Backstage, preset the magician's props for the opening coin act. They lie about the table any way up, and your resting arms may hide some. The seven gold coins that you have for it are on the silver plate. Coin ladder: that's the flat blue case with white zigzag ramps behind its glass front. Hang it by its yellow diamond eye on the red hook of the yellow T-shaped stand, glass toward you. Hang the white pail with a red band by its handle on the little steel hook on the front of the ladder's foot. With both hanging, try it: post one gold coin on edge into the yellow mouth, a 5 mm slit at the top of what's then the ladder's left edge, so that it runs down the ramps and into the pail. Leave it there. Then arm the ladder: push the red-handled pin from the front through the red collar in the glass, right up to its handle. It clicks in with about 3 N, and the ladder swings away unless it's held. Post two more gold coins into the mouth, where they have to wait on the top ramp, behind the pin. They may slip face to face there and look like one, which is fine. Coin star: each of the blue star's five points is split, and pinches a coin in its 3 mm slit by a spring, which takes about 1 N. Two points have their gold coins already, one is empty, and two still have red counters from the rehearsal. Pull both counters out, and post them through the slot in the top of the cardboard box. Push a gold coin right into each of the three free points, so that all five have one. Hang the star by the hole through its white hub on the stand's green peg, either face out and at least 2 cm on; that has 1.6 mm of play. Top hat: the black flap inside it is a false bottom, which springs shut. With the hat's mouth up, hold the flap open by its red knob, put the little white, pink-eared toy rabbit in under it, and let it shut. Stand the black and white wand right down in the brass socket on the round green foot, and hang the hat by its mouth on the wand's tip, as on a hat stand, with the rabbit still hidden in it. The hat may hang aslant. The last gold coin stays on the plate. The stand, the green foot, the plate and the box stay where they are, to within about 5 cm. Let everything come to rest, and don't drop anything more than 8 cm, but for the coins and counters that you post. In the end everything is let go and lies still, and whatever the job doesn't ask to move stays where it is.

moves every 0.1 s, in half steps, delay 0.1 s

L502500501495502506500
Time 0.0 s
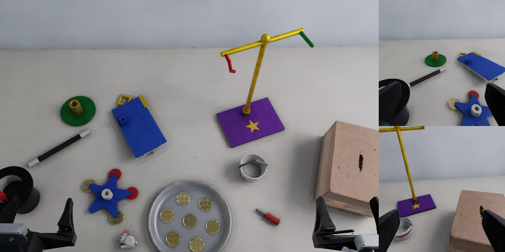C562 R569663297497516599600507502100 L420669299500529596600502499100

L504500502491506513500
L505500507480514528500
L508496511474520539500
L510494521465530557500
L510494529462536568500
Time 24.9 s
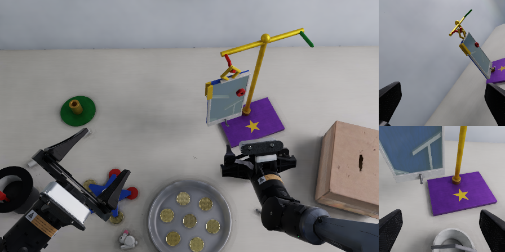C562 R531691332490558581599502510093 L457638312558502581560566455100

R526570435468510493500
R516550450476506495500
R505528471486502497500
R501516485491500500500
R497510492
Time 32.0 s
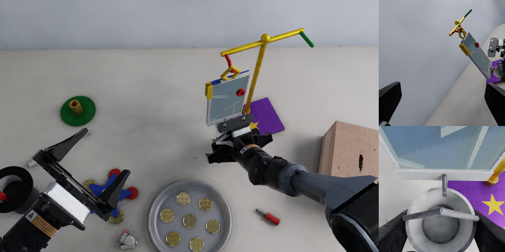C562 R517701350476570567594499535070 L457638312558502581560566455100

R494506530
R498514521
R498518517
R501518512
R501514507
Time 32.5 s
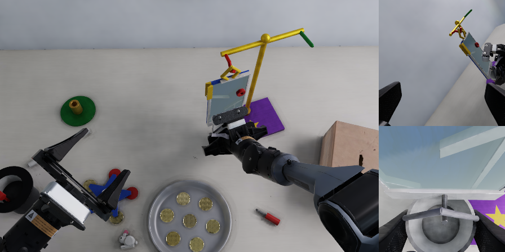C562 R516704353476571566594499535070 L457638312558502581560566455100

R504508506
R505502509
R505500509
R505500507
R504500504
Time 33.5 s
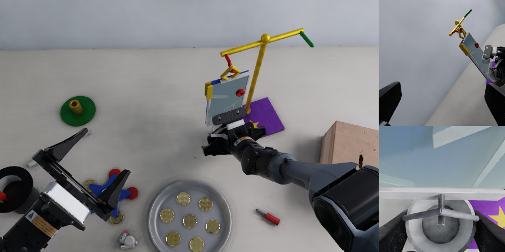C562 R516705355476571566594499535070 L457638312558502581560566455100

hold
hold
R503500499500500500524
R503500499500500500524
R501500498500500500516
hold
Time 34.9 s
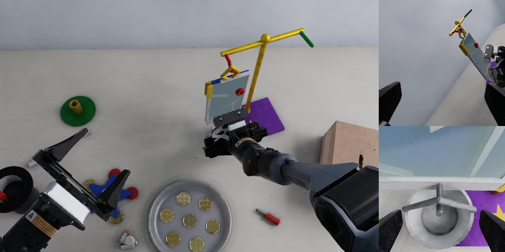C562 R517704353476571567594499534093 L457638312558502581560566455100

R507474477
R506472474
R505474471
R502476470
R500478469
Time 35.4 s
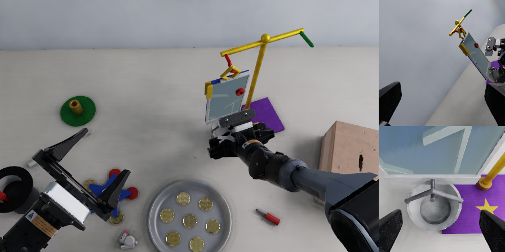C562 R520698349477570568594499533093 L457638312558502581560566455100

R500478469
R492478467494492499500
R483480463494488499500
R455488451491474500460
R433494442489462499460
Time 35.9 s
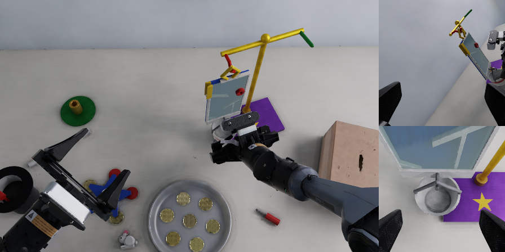C562 R519694344475571566593499537078 L457638312558502581560566455100

R406506420484444497469
R388514402482428491488
R389524381477416484500
R399528365475412479500
R436540355470412465500
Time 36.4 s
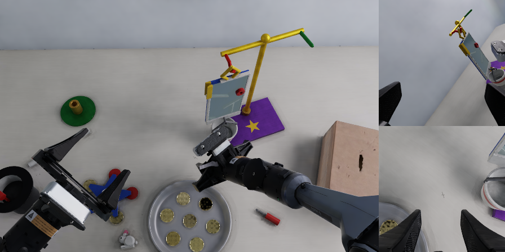C562 R500697325455580539567501575047 L457638312558502581560566455100

R466548352470414456500
R509548364472420444500
R538546378476426435500
R556532409485440435500
R565522436493450438500
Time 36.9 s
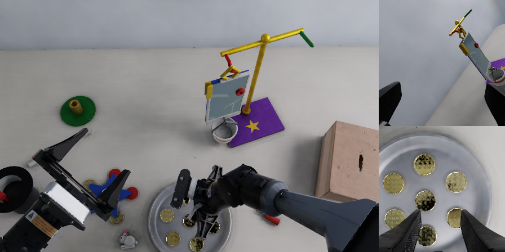C562 R501705299477597503517501599047 L457638312558502581560566455100

R555512465497466452500
R543506481500478464500
R523504489499488479500
R511502492499494488500
R505502494496498494500
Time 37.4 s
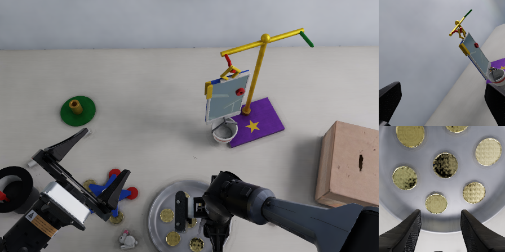C562 R508706296497600501501499600047 L457638312558502581560566455100

R503502495
R503502495
R503502495
R503502495
R500500496
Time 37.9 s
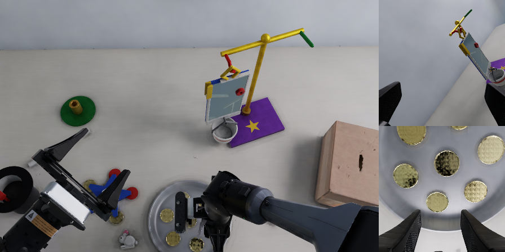C562 R509706295499600500501500600047 L457638312558502581560566455100

hold
hold
hold
hold
R498510499
R499518497
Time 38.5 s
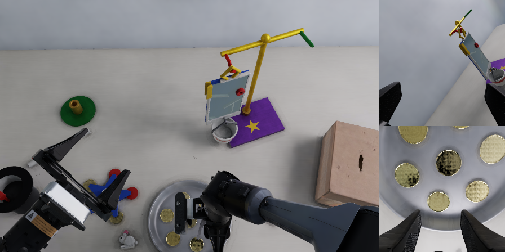C562 R509706295500600500501500600047 L457638312558502581560566455100

R500532496
R501544494
R500540496
R499530497
R500516500
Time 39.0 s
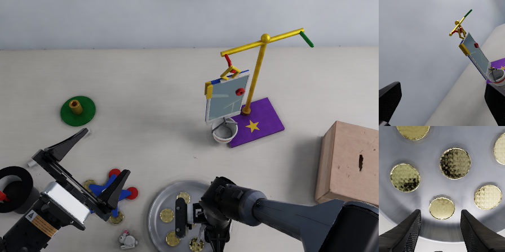C562 R509713294501600499500501600047 L457638312558502581560566455100

R500508500
R500504500
R501504498
R501504498
R501504498
hold
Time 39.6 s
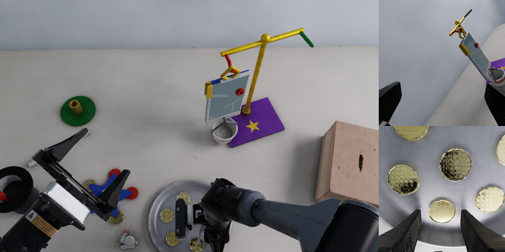C562 R509713294500600499500501600047 L457638312558502581560566455100

hold
hold
hold
R500502500
R500504500
R500506500
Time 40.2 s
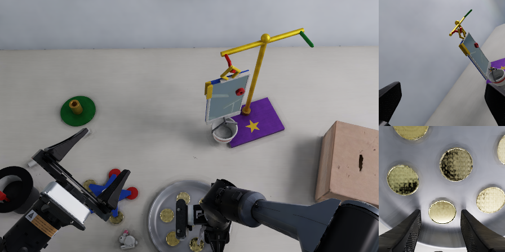C562 R509714294500600500500500600047 L457638312558502581560566455100

R500508500
R500506500
R500504500
R500504500
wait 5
R500502500500500500477
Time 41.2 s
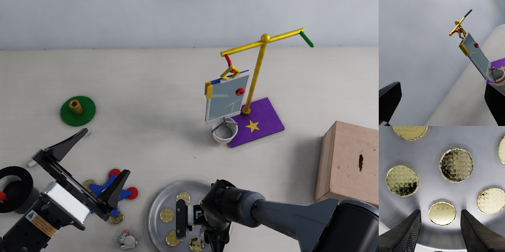C562 R509714294500600500500500600041 L457638312558502581560566455100

R500502500500500500477
R502502501500500500490
R502500501500500500493
R502502501500500500493
R502502501500500500493
R502494501
R502488501
R498474504502500501490
R493460505503500504490
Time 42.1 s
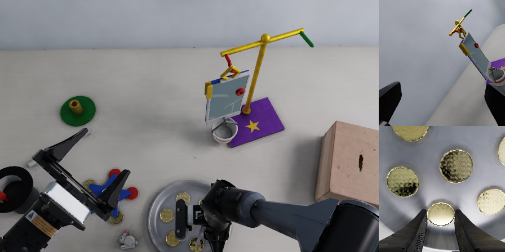C562 R509714294499600500501500600032 L457638312558502581560566455100

R469444518507504517490
R447434532514506531490
R415430554523510549490
R395428573533514561490
R389416599543520570490
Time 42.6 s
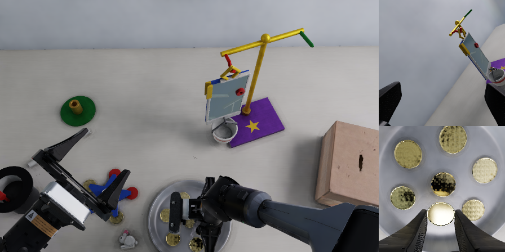C562 R495706301475596512509490599032 L457638312558502581560566455100

R392404614548524575490
R415386623553528573490
R435376626555532569490
R465362625558536564490
R484354624559538560490
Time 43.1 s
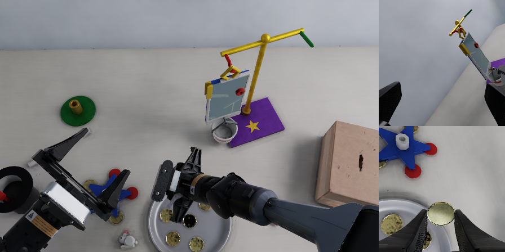C562 R479690322444568547535468588032 L457638312558502581560566455100

R514348616559540556490
R535344611559544552490
R559346598558546544490
R574346585557548542490
R579364566552544535490
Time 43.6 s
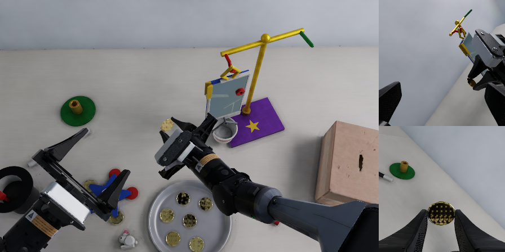C562 R485665344448524582571457557032 L457638312558502581560566455100

R578378550547538527490
R563406531535528519490
R548428519525520512490
R530450511516512508490
R518462504509506504490
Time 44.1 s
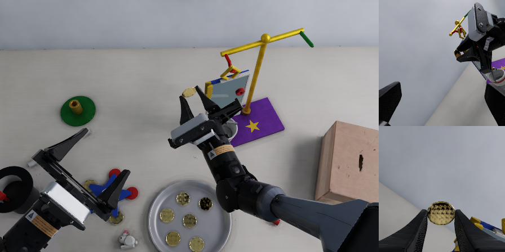C562 R495651351464499593585457532032 L457638312558502581560566455100

R511470501505502503490
R508474502
R508474502
R508474502
R504478500
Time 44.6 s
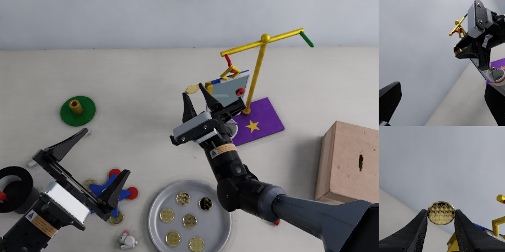C562 R496649351465497594585458531032 L457638312558502581560566455100

R500486500
R498494499
hold
hold
hold
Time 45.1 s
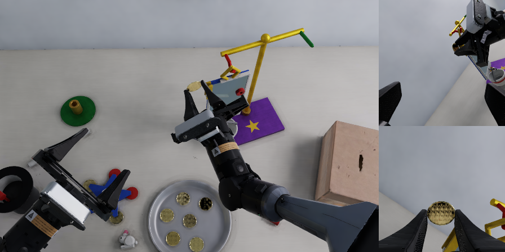C562 R497647351465497594585458530032 L457638312558502581560566455100

R502498501
R504498502
R511498505
R515498505
R521502508
R523504507
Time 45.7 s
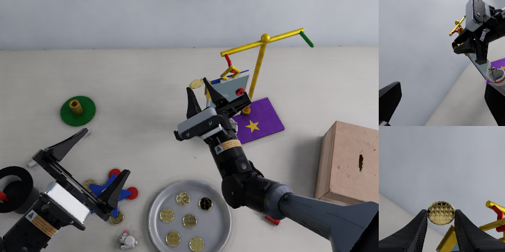C562 R499646353465496594585457530032 L457638312558502581560566455100

R524506505
R524508505
R520508505
R518508504
R514508503
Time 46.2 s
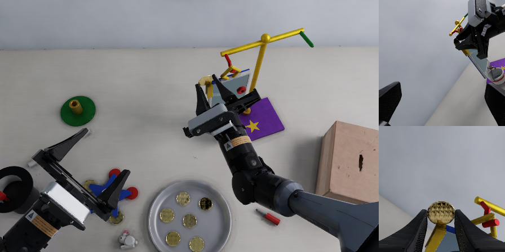C562 R503646354465496593585456530032 L457638312558502581560566455100

R511508501
R506508501
R503508499
R503508499
R503508499
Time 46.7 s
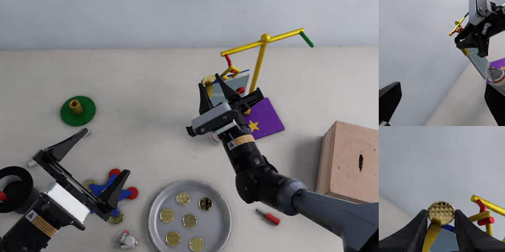C562 R504646354465496593585457530032 L457638312558502581560566455100

R503508499
R503506499
R500504500
hold
hold
